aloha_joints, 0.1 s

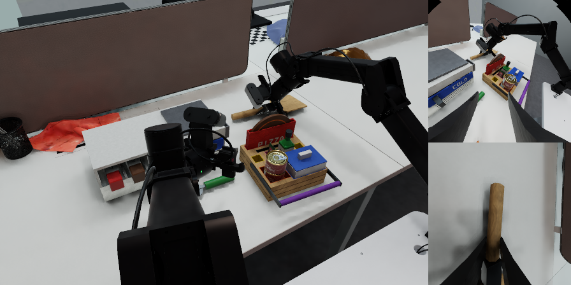R joints 3 150 135 -45 -21 -85, 605 -186 26, 41 40 -82, 90 0 45, 23. L joints -13 71 39 7 45 9, 315 105 189, 43 -84 -32, -84 -51 21, 49. Camera -113 349 631, 68 -35 -65, -45 -89 0
[-0.230, 1.237, 0.688, 0.117, 0.780, 0.162, 0.56, 0.061, 2.623, 2.351, -0.781, -0.358, -1.486, 0.26]

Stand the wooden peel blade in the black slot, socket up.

[-0.271, 1.326, 0.946, -0.253, 0.825, -0.133, 0.57, 0.076, 2.451, 2.201, -0.800, -0.401, -1.370, 0.00]
